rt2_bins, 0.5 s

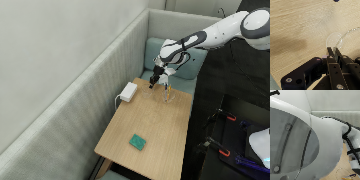R 626 -158 63, 3 48 -88, 8 87 48, 7. Camera 392 491 801, 32 -57 -76, -84 -54 5

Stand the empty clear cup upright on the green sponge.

0 128 130 129 128 128 129 234
